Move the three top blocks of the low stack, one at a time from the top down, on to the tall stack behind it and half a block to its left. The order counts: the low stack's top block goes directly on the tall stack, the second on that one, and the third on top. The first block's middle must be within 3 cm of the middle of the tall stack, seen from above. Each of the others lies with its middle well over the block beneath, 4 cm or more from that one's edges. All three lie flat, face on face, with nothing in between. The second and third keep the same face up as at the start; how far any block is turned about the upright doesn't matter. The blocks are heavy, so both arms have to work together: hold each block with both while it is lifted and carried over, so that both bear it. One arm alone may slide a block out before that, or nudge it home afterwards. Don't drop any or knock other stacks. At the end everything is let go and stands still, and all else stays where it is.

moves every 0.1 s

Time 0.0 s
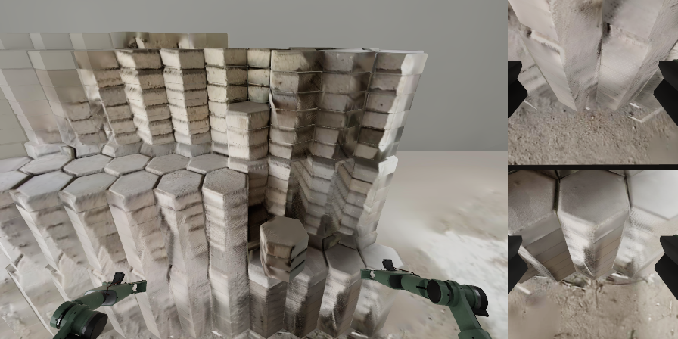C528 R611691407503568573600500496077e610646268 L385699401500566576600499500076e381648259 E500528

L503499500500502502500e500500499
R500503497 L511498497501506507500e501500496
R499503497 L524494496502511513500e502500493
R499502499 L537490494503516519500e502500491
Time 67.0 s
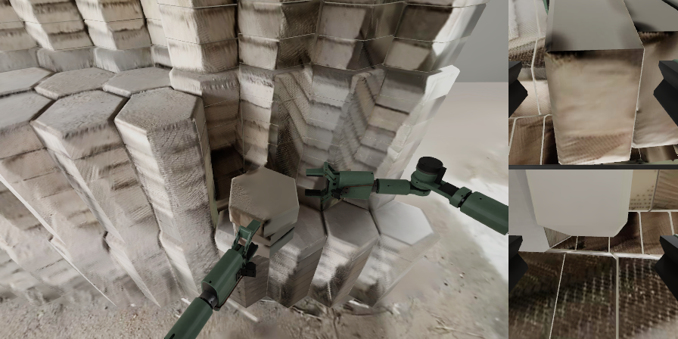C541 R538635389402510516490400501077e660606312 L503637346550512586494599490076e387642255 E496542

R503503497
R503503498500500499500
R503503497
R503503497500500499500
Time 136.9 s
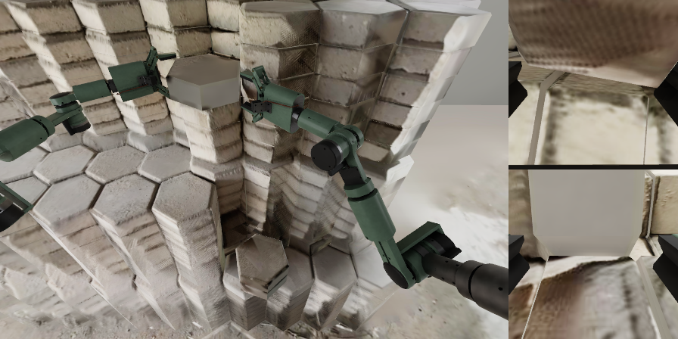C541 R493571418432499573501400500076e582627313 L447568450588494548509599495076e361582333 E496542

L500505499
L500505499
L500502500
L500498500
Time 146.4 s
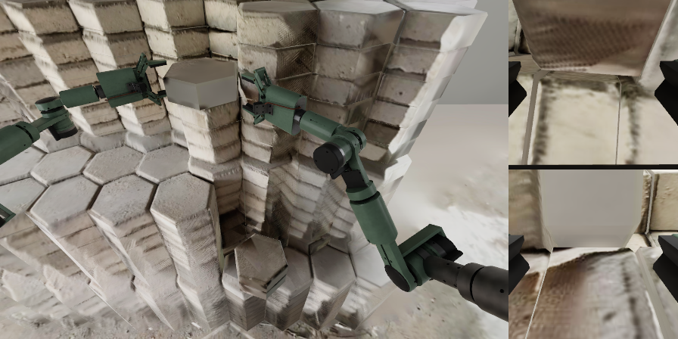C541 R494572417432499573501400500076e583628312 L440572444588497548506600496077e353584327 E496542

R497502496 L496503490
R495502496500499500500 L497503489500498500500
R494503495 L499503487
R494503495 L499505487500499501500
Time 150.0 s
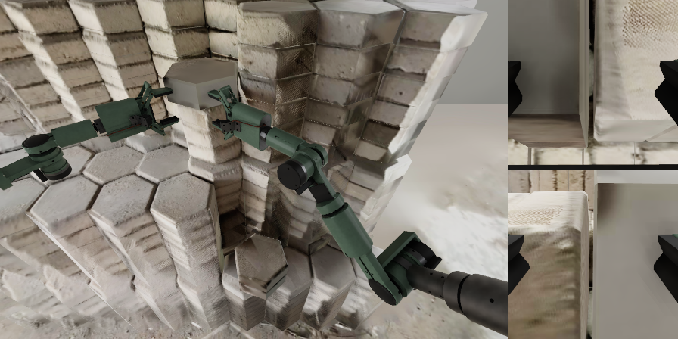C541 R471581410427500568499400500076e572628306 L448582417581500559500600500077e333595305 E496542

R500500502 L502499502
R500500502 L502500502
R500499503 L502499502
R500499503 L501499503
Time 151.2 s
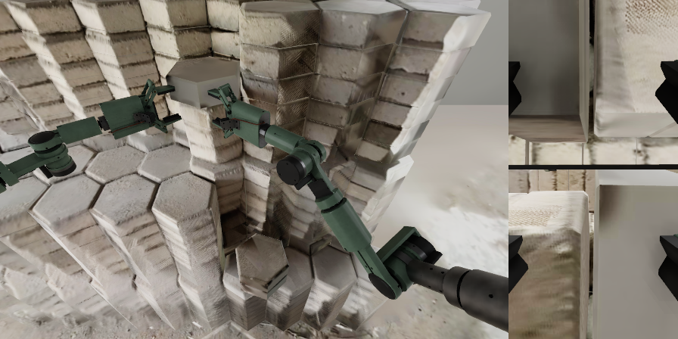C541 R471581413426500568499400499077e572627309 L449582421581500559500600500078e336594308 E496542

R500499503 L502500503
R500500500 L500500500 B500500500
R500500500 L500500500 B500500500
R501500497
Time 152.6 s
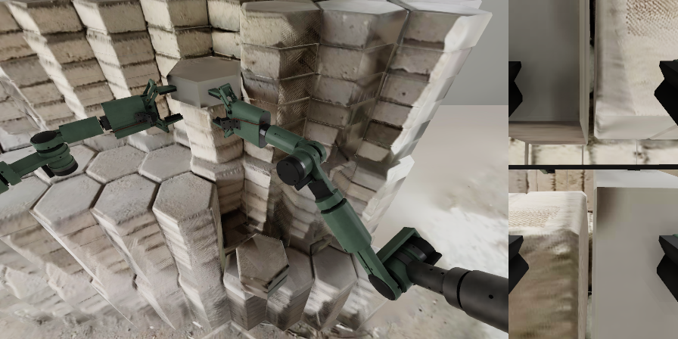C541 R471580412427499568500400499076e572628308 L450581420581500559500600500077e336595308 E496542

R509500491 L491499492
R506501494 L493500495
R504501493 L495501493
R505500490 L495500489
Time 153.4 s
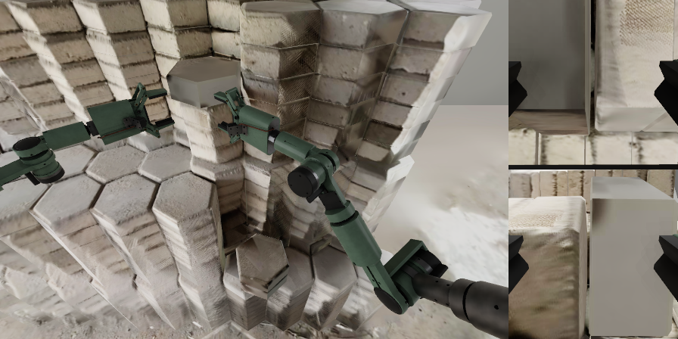C541 R476580405427499568500400499076e575632303 L445581413581500558500600500077e330595302 E496542

R503501493 L496501494
R503501493 L497500494
R503500494 L497500494
R502500495 L497500494
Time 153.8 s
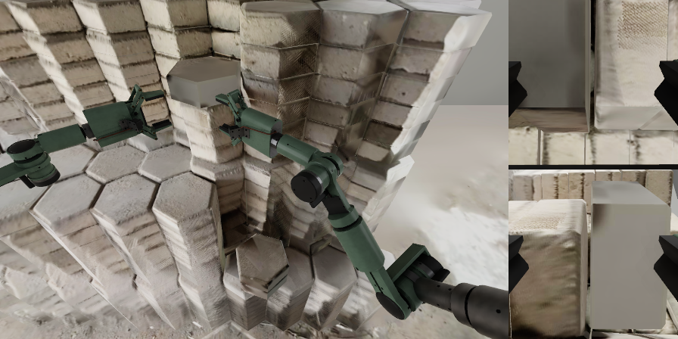C541 R477580402427499568500400499076e575633301 L443581411581500558500600500077e329595300 E496542

R502500495 L497500495
R502500495 L498500496
R501500496 L498501496
R501500496 L498500496
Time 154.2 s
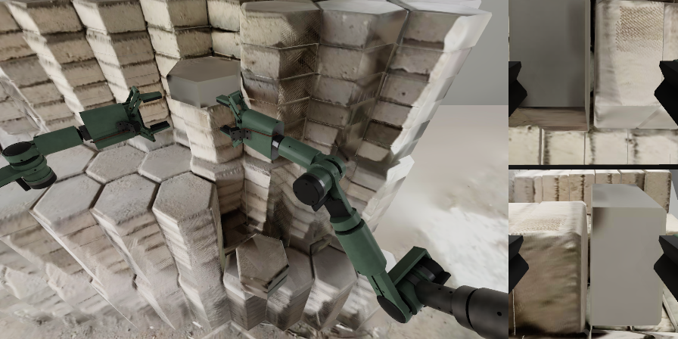C541 R478580400427499568500400499076e576633300 L443582409581500558500600499077e328595298 E496542

R502500496 L498500497
R502500496 L498500497
R501500496 L498500496
R501500496 L498500496
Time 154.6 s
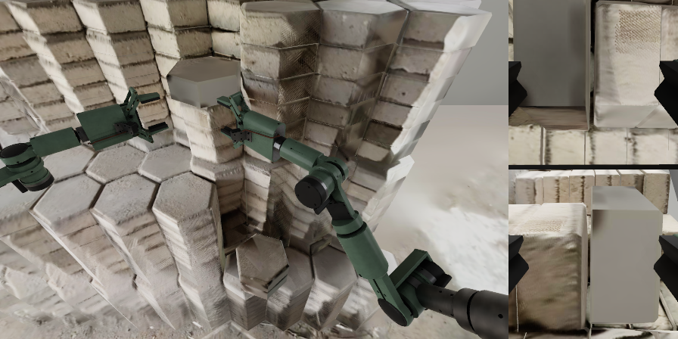C541 R479580399427499568500400499076e576634298 L442582407581500558500600499077e327595297 E496542

R501500496 L498500496
R502500496 L498500496
R502500495 L498500497
R501500496 L498500497
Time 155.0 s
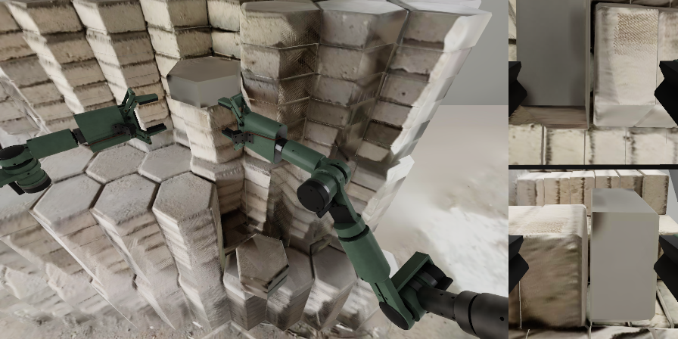C541 R479580397427499568500400499076e576635297 L441582406581500558500600499077e326595295 E496542

L499500498
hold
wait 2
L513514495500500502500e505507500
L549548477501502505500e520528500
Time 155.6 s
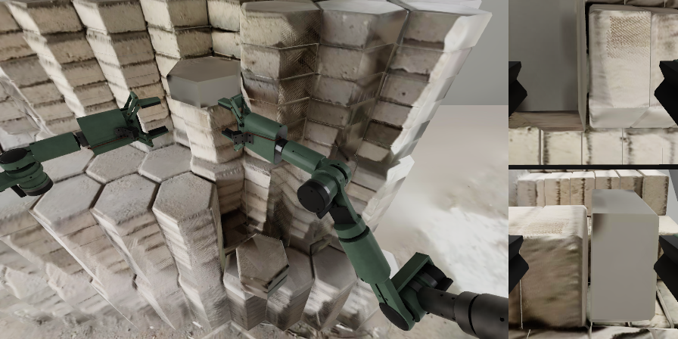C541 R479580397427499568500400499076e576635297 L446587403581502559497600501077e329599294 E496542

L587575450503505506500e539552496
L609573426505506505500e553564488
L608549416507505501500e558562480
L588518423510504498500e554552476
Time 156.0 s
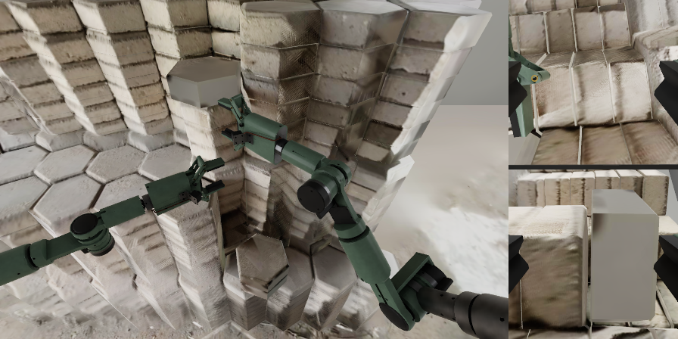C541 R479580397427499568500400499076e576635297 L488612371585500552493599511077e347621289 E496542

L553502448505502497500e536532481
L519498480e514511492
L503500497
hold
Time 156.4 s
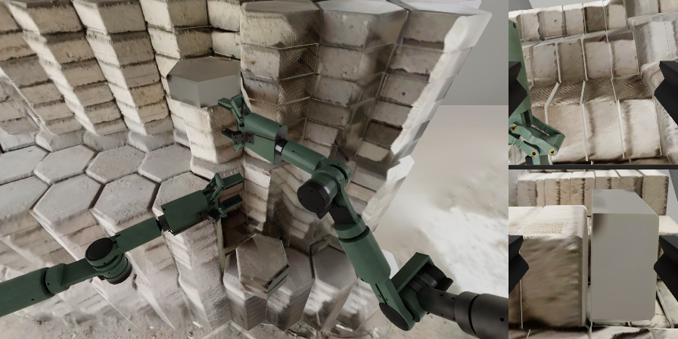C541 R479580397427499568500400499076e576635297 L497612362586497551494599515077e356628284 E496542

hold
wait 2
L503505498499498500500e505505495
L510518494497494499500e520517481
L518533486495489498500e537529463
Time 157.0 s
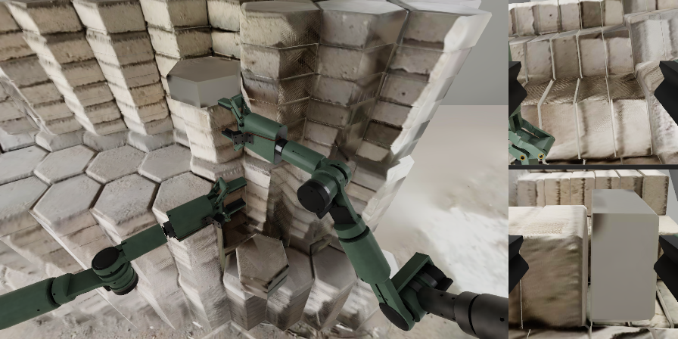C541 R479580397427499568500400499076e576635297 L500617361582498557494599512077e362633278 E496542

L524540478493484498500e552534447
L523539472491481499500e561530436
L519533468489481499500e564522431
L513523470489482500500e560511435
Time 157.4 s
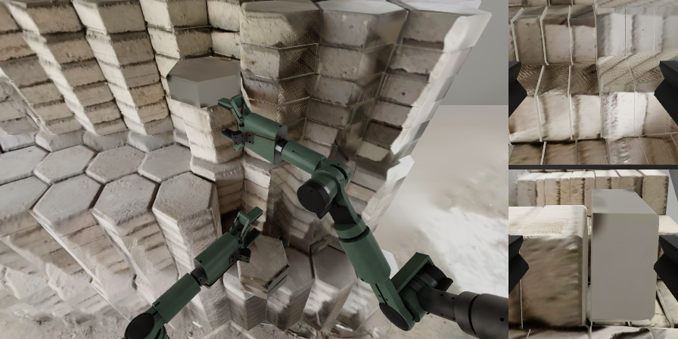C541 R479580397427499568500400499076e576635297 L508632349563506577494600497077e384644253 E496542

L508515476491485500500e550503449
L504507484495490500500e531499468
L501503494498496500500e512499488
hold
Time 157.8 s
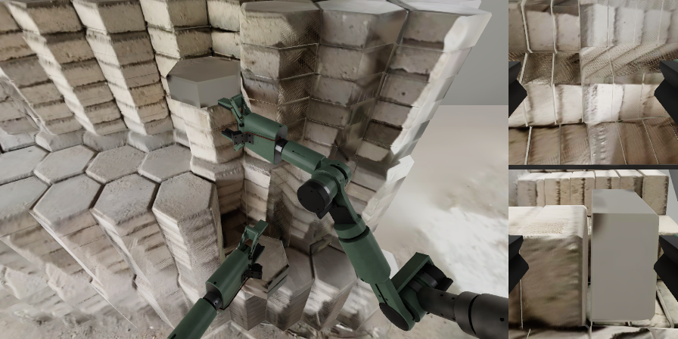C541 R479580397427499568500400499076e576635297 L509636343553512584494599490077e396645240 E496542

hold
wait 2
R499502500500499499500e502500502
R496508498501497497500e506500504
R493515495502495496500e512501507
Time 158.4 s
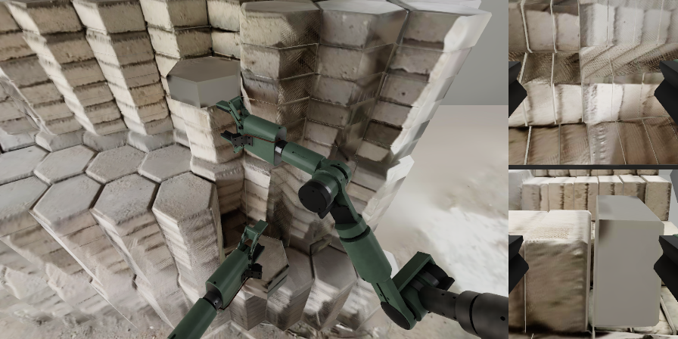C541 R478583396425501566497400498076e578635298 L509636343553512584494599490077e396645240 E496542

R491522493501493494500e518500510
R491529492501491492500e522499513
R492533490502489492500e527499514
R495538489502488491500e531498515
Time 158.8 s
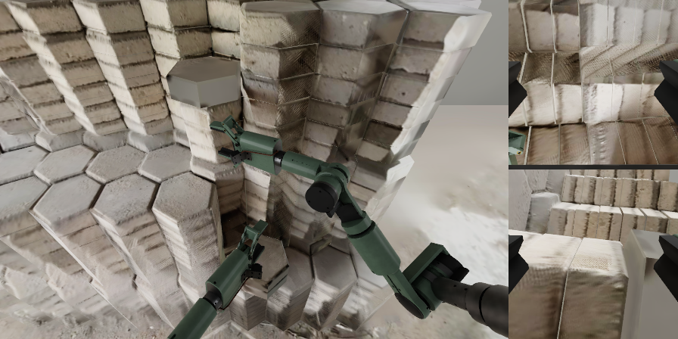C541 R474597391416510554485401494076e589635303 L509636343553512584494599490077e396645240 E496542

R499541488501488491500e533497515
R504541487501488492500e535496515
R509542488500488492500e536494514
R513540490499489493500e536493514
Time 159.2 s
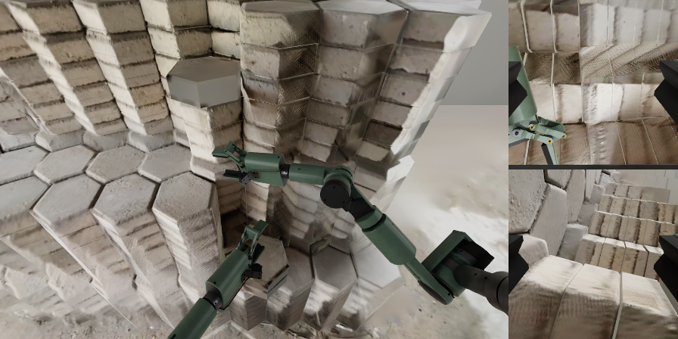C541 R475615385409520537474404489076e603633309 L509636343553512584494599490077e396645240 E496542

R516536490499490495500e535492512
R519533491499491495500e533491510
R520528494499492496500e530491509
R518521495499494497500e526491507
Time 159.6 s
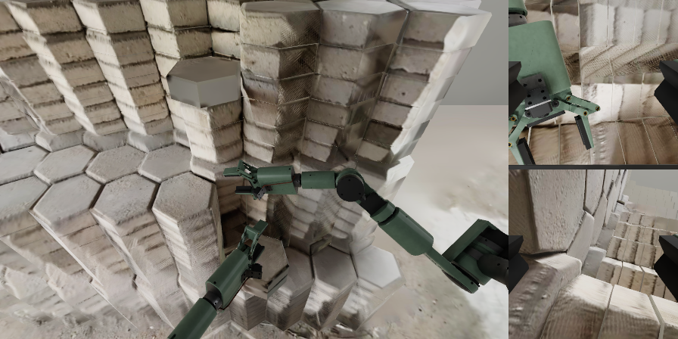C541 R483628381407527525469406487076e617630312 L509636343553512584494599490077e396645240 E496542

R516517497498496498500e521493505
R513511498499497499500e515494503
R508506499e509497502
R503502500e503498501
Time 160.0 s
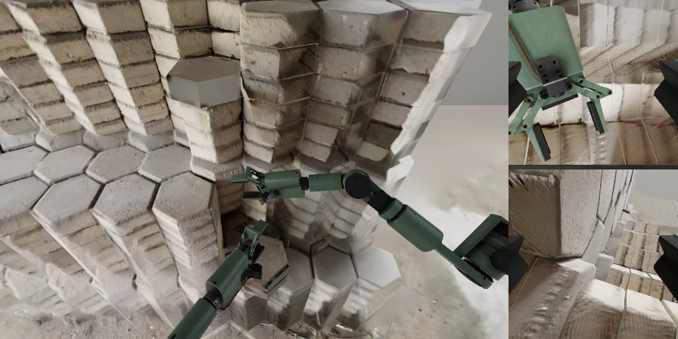C541 R487633380406529521468406487076e623628314 L509636343553512584494599490077e396645240 E496542

hold
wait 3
R501501500e501499501
R504504498499498500500e505497502
R509507497498497500500e511495502
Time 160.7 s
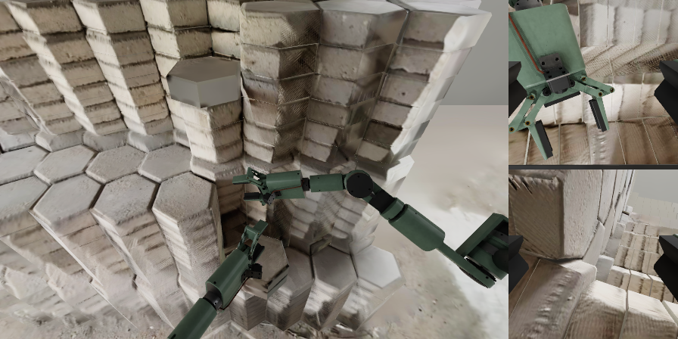C541 R488634380406528519469406487076e625627314 L509636343553512584494599490077e396645240 E496542

R514509497498497500500e516494502
R519512496497497501500e521492501
R523512496496497502500e525491501
R527511497496498502500e527489501
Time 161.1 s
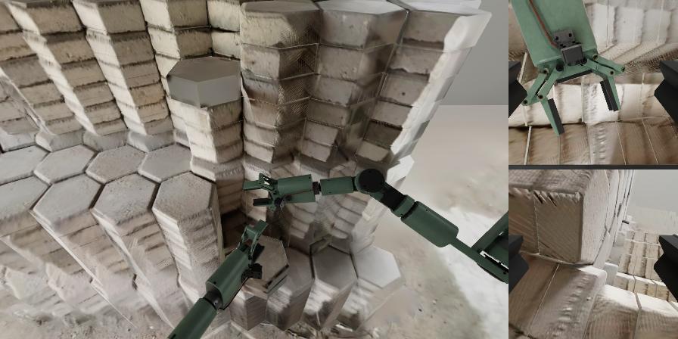C541 R497639377405527513471405489076e634623314 L509636343553512584494599490077e396645240 E496542

R531509501495499502500e530487500
R534506504495499503500e530485500
R537503506496501504500e531484499
R538500509496503505500e532483497
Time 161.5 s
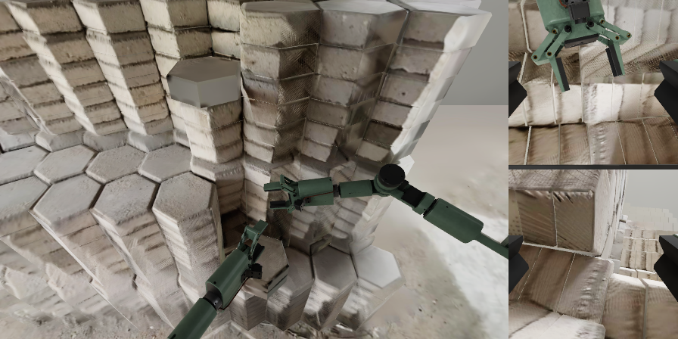C541 R511641378403522511477403495076e647617313 L509636343553512584494599490077e396645240 E496542

R539497513496503505500e529483497
R539495516496504505500e527483496
R538493518497506504500e526483495
R535493517498506504500e523484495
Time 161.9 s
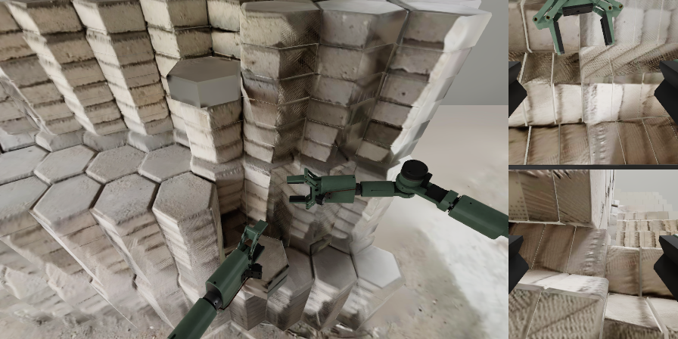C541 R527638384403516516484401500076e658610311 L509636343553512584494599490077e396645240 E496542

R532493516499506504500e520486495
R527493514499505503500e516489495
R520495511499504502500e511492497
R512497507e506495498
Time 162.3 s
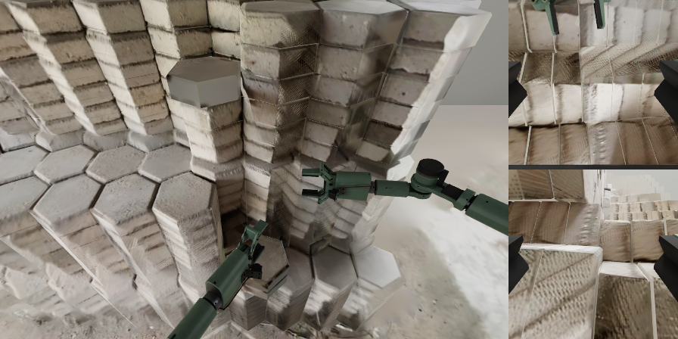C541 R538636389403512523488401502076e664606310 L509636343553512584494599490077e396645240 E496542

R504498502e502498500
hold
hold
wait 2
R500507500e500507500 L500506500e500507500
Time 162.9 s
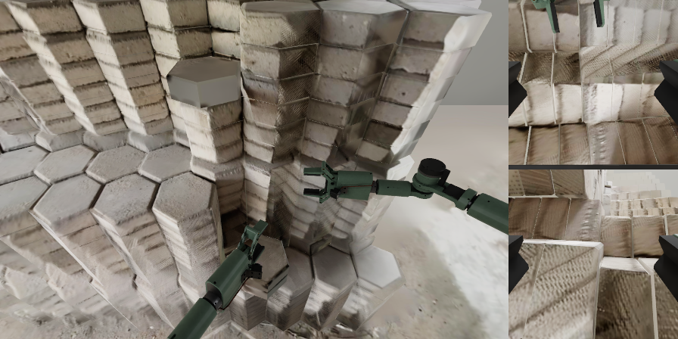C541 R539636390404512523488401502076e665607310 L509636343553512584494599490077e396645240 E496542

R500514500e500514500 L500513500e500514500
R500518500e500518500 L500517500e500517500
R500518500e500517500 L500518500e500517500
R500517500e500517500 L500518500e500517500
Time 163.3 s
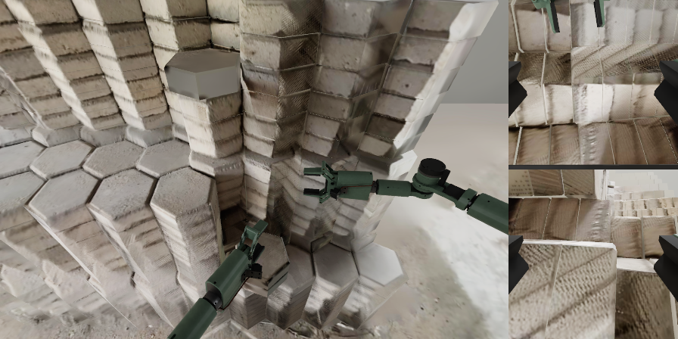C542 R534637388404512524488401502076e660607307 L504637342554512584494599490077e391646239 E496542

R500517500e500518500 L500517500e500518500
R500518500e500518500 L500517500e500518500
R500518500e500518500 L500518500e500518500
R500517500e500517500 L500518500e500517500
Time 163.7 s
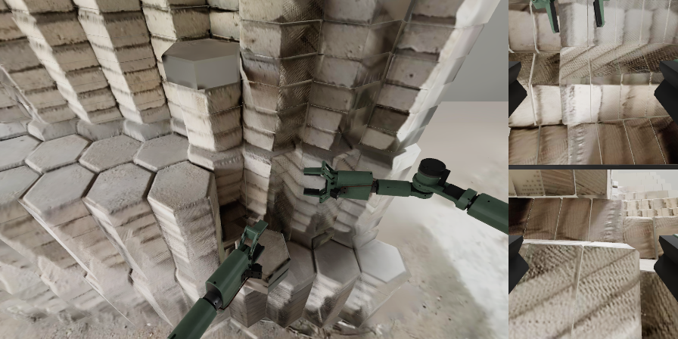C541 R536635390403512522488401502076e663605311 L507635343552512584494599490077e396644238 E496542

R500517500e500517500 L500518500e500517500
R500518500e500518500 L500517500e500518500
R500518500e500518500 L500518500e500518500
R500517500e500518500 L500518500e500517500
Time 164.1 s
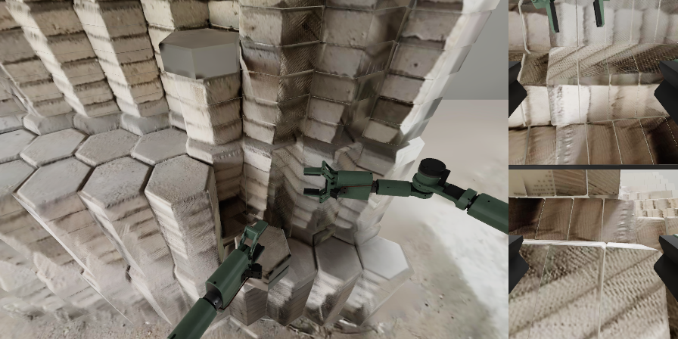C541 R530635392403512523488401502076e657605312 L501635345553512584494599490077e389644241 E496542

R500518500e500517500 L500517500e500517500
R500518500e500517500 L500518500e500518500
R500517500e500518500 L500518500e500518500
R500517500e500518500 L500518500e500518500
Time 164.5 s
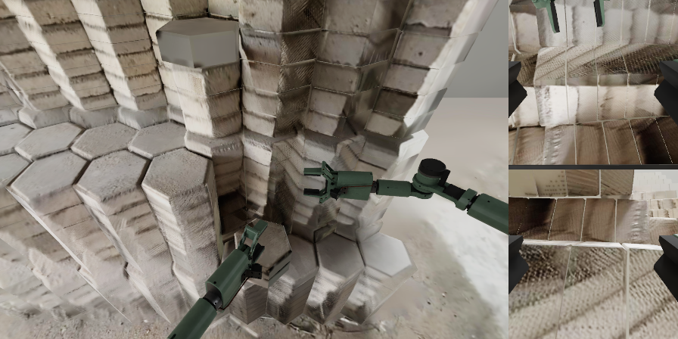C541 R537636394403512522488401502076e664606314 L508636347552512584494599490077e396645242 E496542

R500518500e500517500 L500517500e500517500
R500518500e500517500 L500517500e500517500
R500517500e500518500 L500518500e500518500
R500517500e500518500 L500518500e500518500
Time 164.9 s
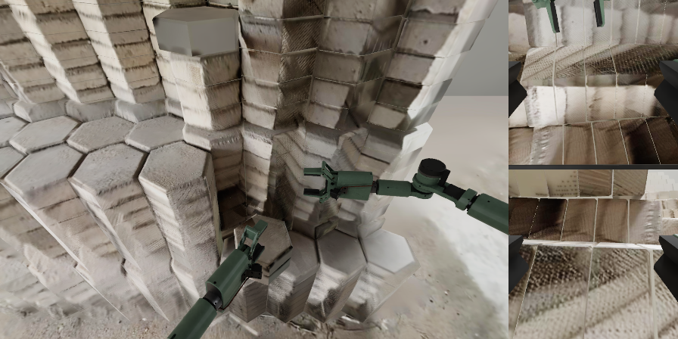C542 R537638388403512522488401502076e665607309 L508637341552512584494599490077e397646236 E496542

R500518500e500517500 L500517500e500517500
R500518500e500517500 L500517500e500517500
R500517500e500518500 L500518500e500518500
R500517500e500518500 L500518500e500518500
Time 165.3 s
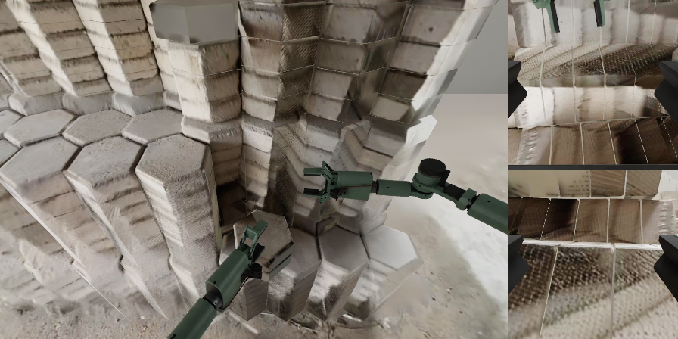C542 R536638385403512523488401502076e662608306 L506638338553512584494599490077e394647234 E496542

R501518500e500517500 L500518499e500518500
R500518500e500517500 L500517500e500517500
R500517501e500518500 L500517500e500517500
R500517500e500518500 L500517500e500518500
